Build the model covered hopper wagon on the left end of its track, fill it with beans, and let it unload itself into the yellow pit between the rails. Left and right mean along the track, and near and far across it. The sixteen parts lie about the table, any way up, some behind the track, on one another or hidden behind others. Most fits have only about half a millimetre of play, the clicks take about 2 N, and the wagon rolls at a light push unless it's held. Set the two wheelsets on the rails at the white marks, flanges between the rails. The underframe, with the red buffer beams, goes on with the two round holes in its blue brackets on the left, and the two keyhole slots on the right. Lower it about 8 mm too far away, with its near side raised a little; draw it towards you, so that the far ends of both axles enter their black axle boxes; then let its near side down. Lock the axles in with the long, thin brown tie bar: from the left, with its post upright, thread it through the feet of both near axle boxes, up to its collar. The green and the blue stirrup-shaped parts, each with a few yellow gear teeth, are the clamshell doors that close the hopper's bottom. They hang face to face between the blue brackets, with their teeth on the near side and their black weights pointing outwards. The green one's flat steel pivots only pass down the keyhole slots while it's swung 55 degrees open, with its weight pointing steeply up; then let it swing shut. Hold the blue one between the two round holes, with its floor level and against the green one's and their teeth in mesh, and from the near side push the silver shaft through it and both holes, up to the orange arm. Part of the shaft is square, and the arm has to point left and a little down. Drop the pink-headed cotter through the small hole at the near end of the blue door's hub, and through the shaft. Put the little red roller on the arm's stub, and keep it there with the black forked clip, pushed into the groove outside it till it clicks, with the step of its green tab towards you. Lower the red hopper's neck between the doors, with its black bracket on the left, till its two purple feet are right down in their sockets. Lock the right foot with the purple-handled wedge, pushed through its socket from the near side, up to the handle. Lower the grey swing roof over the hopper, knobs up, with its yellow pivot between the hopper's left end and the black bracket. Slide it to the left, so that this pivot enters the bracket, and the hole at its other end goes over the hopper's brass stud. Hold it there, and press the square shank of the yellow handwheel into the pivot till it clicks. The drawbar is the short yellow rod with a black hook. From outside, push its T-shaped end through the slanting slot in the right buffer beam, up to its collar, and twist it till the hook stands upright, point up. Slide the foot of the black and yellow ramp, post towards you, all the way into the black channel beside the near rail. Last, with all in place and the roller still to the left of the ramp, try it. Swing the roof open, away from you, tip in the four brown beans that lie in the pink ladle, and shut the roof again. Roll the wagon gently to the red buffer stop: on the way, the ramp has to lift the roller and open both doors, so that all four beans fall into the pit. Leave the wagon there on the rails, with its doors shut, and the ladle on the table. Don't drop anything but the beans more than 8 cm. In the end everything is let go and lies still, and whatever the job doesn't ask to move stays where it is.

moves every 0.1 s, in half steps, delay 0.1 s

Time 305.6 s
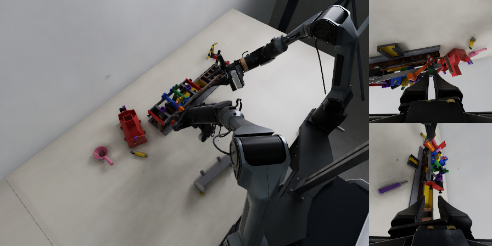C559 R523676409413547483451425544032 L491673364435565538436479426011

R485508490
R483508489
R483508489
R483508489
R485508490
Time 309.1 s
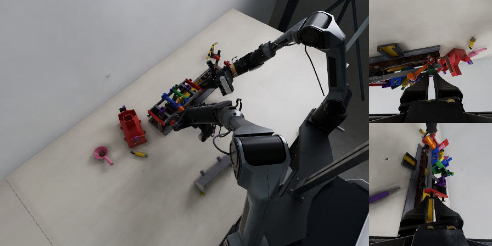C559 R513681406413546483451424543014 L491673364435565538436479426011

hold
L497504500500502497490
L494506501
L496510502
L494512501498504499490
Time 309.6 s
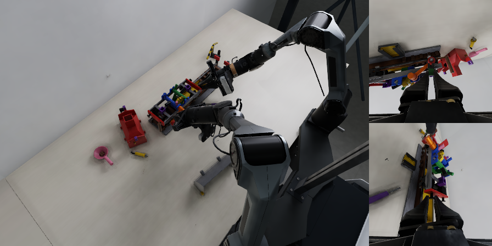C559 R513681406413546483451424543014 L491673364435566539435479427011

L493510499
L494508498
L497506498
L497508498
L498508496
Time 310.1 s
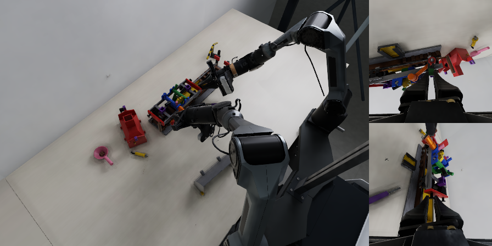C559 R513681406413546483451424543014 L490674365435565539434479428011

L498508496
L498506496
L498504496
hold
hold
hold
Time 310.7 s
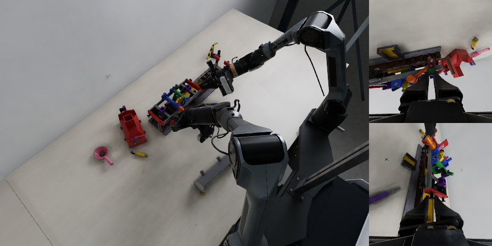C559 R513681406413546483451424543014 L490675364436566539434479428011

hold
L498500499
L498500499498500499490
hold
hold
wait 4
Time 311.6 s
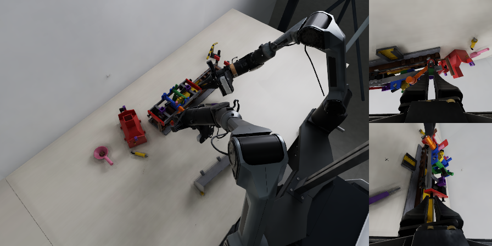C559 R513681406413546483451424544014 L490675364436567538434478428011

hold
hold
L498496503
L498496503
L498496503
hold
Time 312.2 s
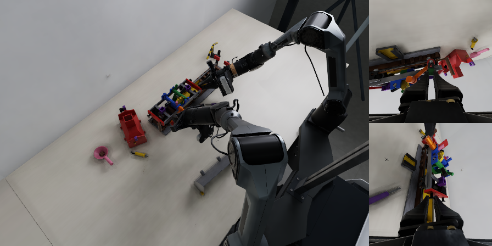C559 R513681406413546483451424544014 L490675364436567538434478428011

hold
hold
hold
L500504500498502499490
L498508499
L498510499
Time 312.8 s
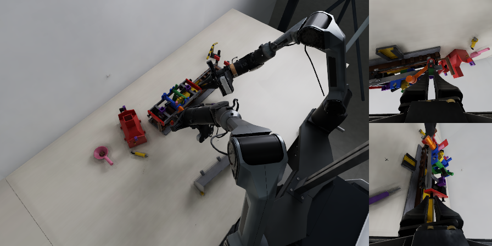C559 R513681406413546483451424544014 L490675364437567539434479428011

L497514498
L497518498
L495520496
L497522495
L500500500500500500490
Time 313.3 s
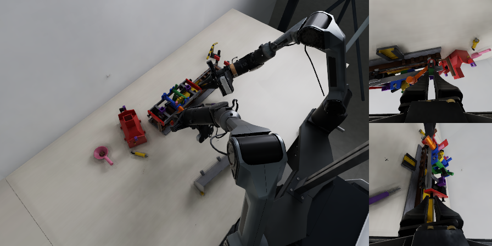C559 R513681406413546483451424544014 L490675364437567539434480428011

hold
hold
hold
L501500498
L503498500
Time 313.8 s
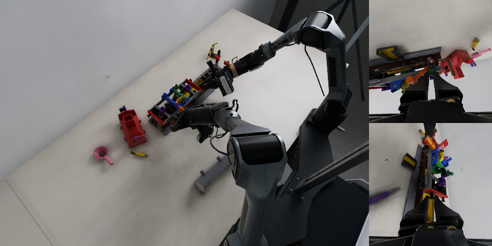C559 R513681406413546483451424544014 L490675364437567539433479428011

L503496500
L504494501
L504494501
L503494500
L503494500
L503494500
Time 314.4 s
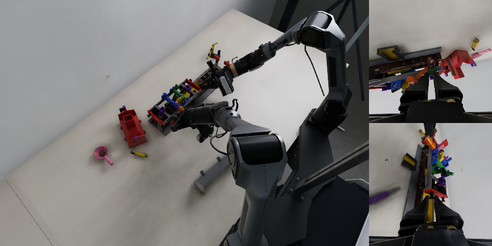C559 R513681406413546483451424544014 L490675364437568539434480428011

L503494500
L503496500
L503496500
L503496500
L501496498
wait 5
L497500498496500499490
L494502495493500499490
L495502496493502499490
hold
hold
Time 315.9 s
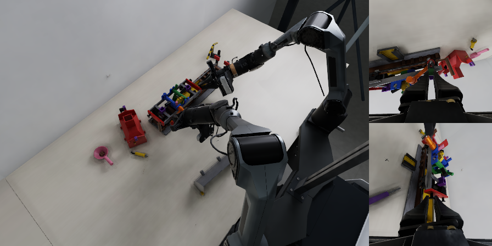C559 R513681406413546483451424544014 L490675364438569537433477429011

hold
L496500502
L496500502
hold
hold
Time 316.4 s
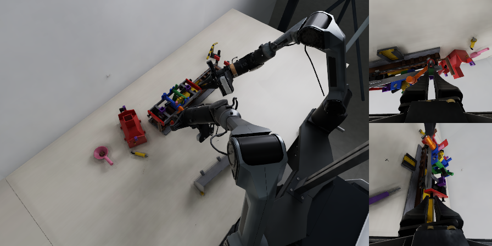C559 R513681406413546483451424544014 L490674364438569537433477429011

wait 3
L502506501
L502510501
L500512503
L500516500
L500520500
L498522499
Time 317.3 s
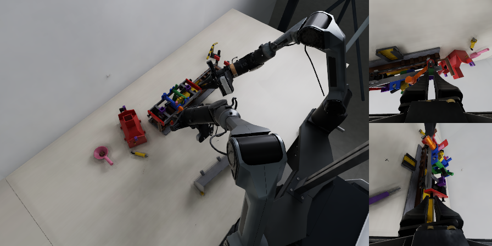C559 R513681406413546483451424544014 L489675364438569537434478429011

L498524499
L498526496
L498524496
L500522497
L500500500500500500490
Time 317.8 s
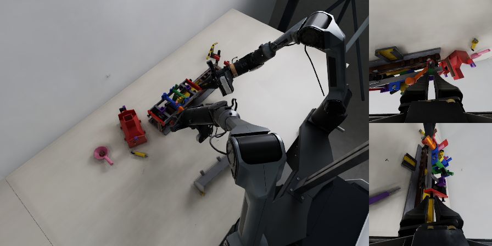C559 R513681406413546483451424544014 L489676364437568538434479428011

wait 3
L498508499
L498512499
L498516499
L497520498
L497524498
L495528496
L495528496
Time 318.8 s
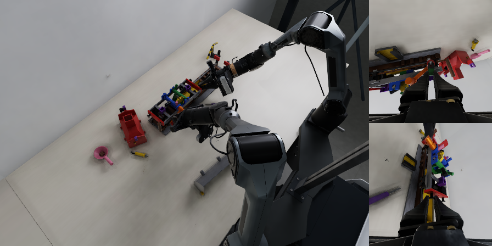C559 R513681406413546483451424544014 L489676364437567538434479428011

L497528498
L500500500500500500490
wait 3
L500506500
L500510497497502498490
L500510497495504496490
L500512497495504496490
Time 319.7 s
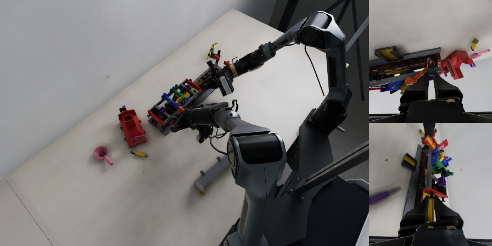C559 R513681406413546483451424544014 L489676364437567538434479428011

L500512497497502495490
L501512496
L501512496
L500512497
L501512496
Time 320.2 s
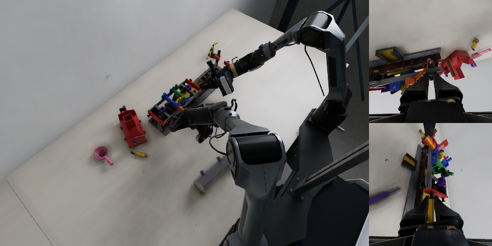C559 R513681406413546483451424544014 L489676364438568539433479429011

L501510496
L500512497
L500512497
L502510494
L503510493
L503510493
L503510493
L503510493
L503510493
L502510494
L502510494
L504508495
L504508495
L504508495
L504508495
L504506495
L505506494
L505506494
L504506495
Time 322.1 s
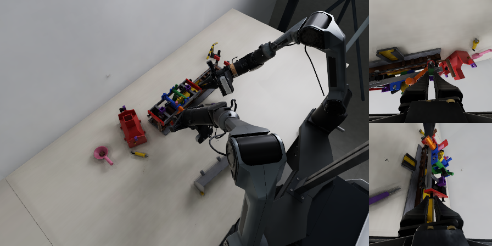C559 R513681406413546482451424543014 L490677363439569538432479430011

L502496501
L502496501
L499496502
L497496500
L497496500
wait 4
L499500502
L500504500
L498506499
L498508499
L498510499
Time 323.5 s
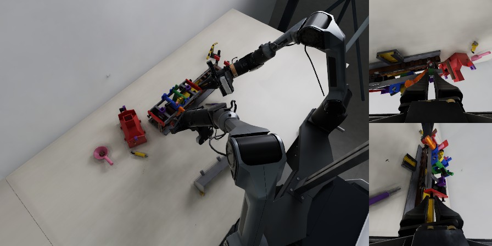C559 R513681406413546482451424543014 L490677363439569538433480428011

L498512499
L498508499
L500508500
L500508500
L500508500
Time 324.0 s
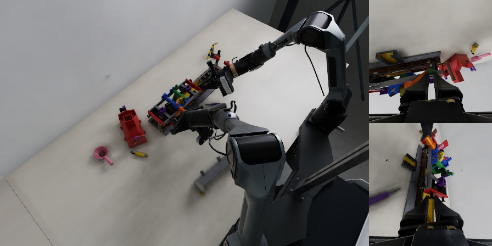C559 R513681406413546482451424543014 L490678363439569538434481428011

L500508500
L500508500
L500506500
L503506500
L503506500
L503506500
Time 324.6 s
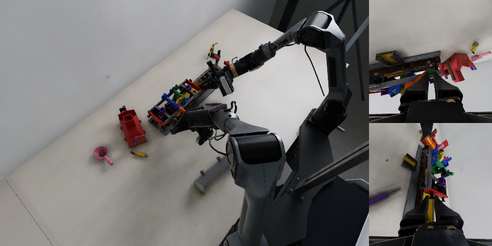C559 R513681406413546482451424543014 L490678363438569538433479429011

L500506500
L501506498
L503504500500502500514
L503504500500500500514
L503504500500500500511
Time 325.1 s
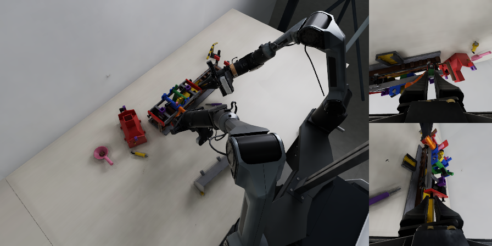C559 R513681406413546482451424543014 L490681361439570536433478429023

L501486508
L498476512507502501500
L498476512507502501500
L505472509
L512472502
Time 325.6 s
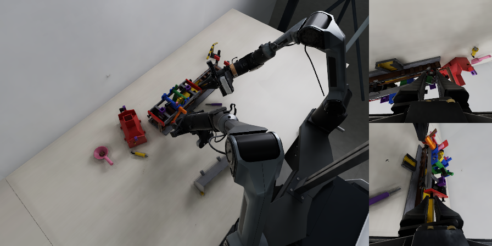C559 R513681406413546482451424543014 L490680362439570537433479429023

R499500502500500500519 L519468492
R499500502500500500519 L527466483
R507496501500500500514 L531464474
R514494501 L532464469494496501500
R514494501 L520476475494496501500
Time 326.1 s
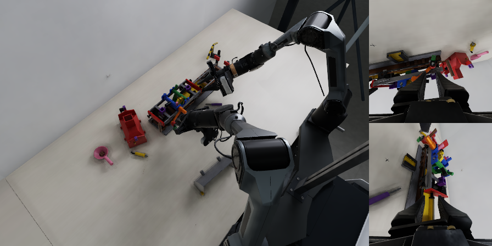C559 R514681406413546482451425544031 L495673360439569540432480430023

R520486503 L509488482
R526478503 L502498488
R527476501 L499500489
R524476499 L497500490
R518478497 L497500490
